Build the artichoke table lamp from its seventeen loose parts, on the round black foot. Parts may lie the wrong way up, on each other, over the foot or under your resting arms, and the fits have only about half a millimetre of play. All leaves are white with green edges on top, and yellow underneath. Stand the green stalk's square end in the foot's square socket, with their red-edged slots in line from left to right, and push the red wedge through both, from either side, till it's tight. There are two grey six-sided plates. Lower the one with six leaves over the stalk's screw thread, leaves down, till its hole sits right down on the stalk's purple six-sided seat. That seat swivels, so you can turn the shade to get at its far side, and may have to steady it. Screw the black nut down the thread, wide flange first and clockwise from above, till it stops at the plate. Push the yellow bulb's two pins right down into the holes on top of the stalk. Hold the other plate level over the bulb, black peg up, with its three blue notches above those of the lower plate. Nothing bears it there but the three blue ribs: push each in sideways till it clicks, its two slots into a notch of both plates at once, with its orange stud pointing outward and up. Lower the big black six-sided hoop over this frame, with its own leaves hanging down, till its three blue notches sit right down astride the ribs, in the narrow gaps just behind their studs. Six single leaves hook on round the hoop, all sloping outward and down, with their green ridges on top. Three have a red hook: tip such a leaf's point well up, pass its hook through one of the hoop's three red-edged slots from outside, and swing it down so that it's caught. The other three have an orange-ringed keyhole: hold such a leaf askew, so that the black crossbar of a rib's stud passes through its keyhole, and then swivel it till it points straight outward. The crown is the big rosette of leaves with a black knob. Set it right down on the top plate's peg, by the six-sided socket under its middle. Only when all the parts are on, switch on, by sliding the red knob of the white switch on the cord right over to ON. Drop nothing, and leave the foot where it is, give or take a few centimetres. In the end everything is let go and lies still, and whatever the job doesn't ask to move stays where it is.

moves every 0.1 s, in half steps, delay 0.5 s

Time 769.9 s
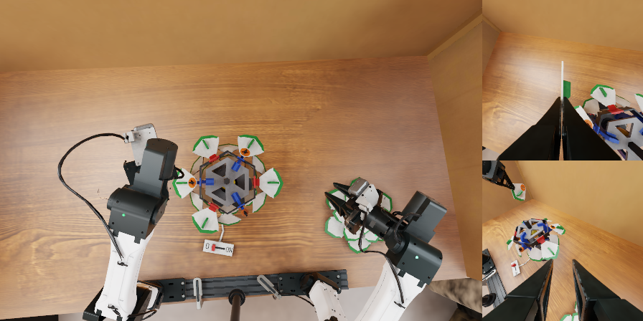C583 R558696258434549557570511571027 L452696279476580555596509528003

R484498577485498520500 L643510490518510455499
R480494569486498521500 L641518492518510455499
R480490557486498521500 L637524490517510457499
R483490543490498518500 L633532489518508460499
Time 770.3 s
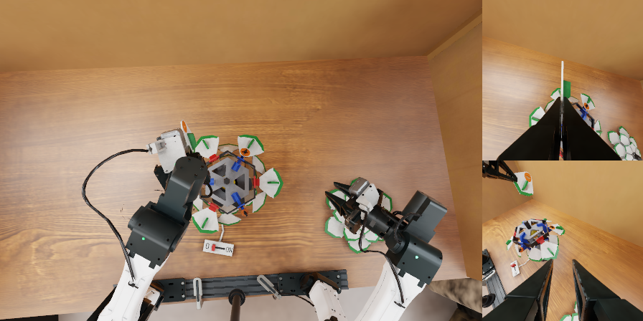C583 R559696260434548558570511571027 L476686280501567574595477520003

R486490535493498514500 L631542488518508462499
R486492527494498511500 L620562489516506467499
R488492521495498509500 L611578492514506471499
R490494518497498508500 L592592498509504480499
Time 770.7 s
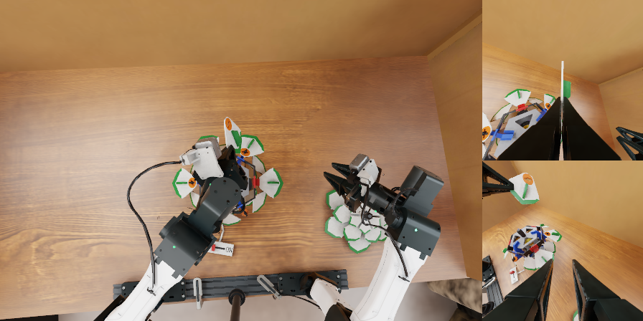C583 R558696272430546554568520570027 L503683280526547584584446504003

R490496516498498506500 L580606502501502490499
R488496515498496506500 L566604504497502497499
R488496515499496504500 L556588503498502499499
R490498511 L546574501498502499499
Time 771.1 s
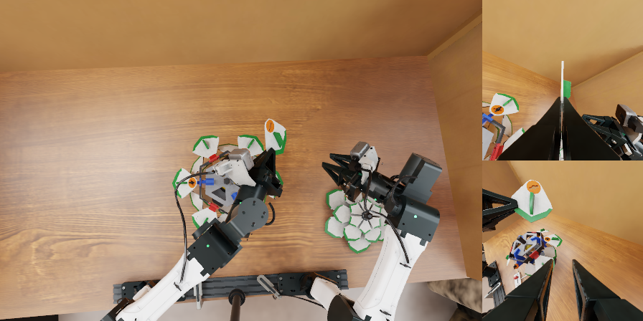C583 R557696276428545553567526569027 L524684278541521589566426487003

R491498507 L540568501
R491498507 L536568500496502505499
R491498507 L534564501496502505499
R491498507 L534564501496502505499
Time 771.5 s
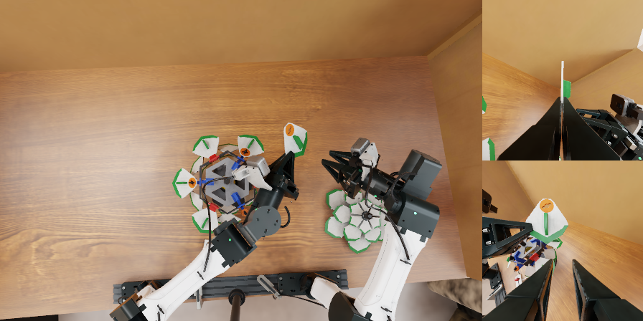C583 R557695278427544553567528569027 L534692278544512589558421481003

R491498507 L534564501494502504499
R491498507 L530562500494504506499
R494498506 L526558498493504508499
R497498503 L522554499493502508499
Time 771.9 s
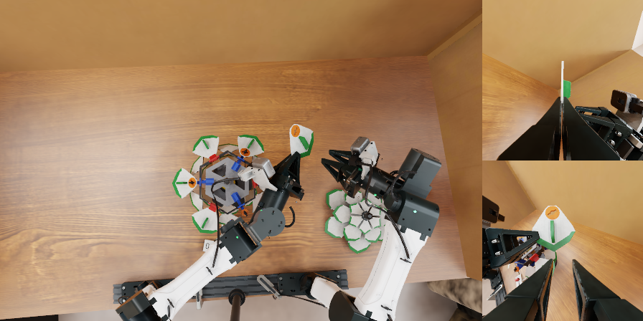C583 R556696278427544553567528569027 L537694278545507589555419479003

L522552499493502508499
L522552499493502508499
L524552498493504508499
L524552498493504508499
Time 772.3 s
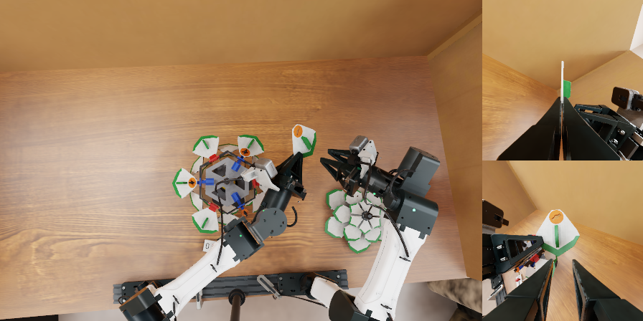C583 R556696279426544552566529570027 L538695279545506589554419478003

L524552498493504508499
L524552498493504508499
L524552498493504508499
L520544498494502506499
L511528500
L504510499
L500502500
hold
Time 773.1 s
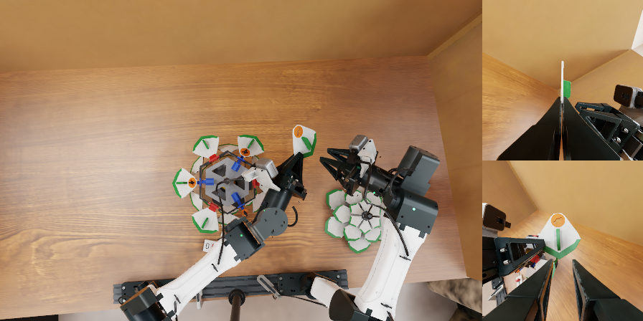C583 R555695279426543552566529570027 L540698278545508589556420479003

R500510500497500501500
R503518499494502500500
R490526511495498502494
R477532524495496502494
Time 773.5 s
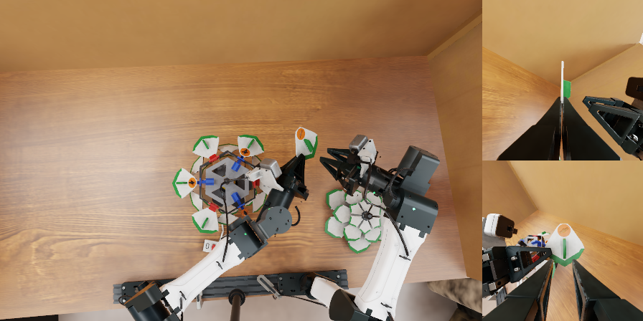C583 R555695279426543552566529570027 L541702278546510588557420480003

R470540526492496504500
R472542520490498505500
R478540514489502502500
R480538510489502502500
R482538509487504500500
R487536508487504500500
R492532506488506498500
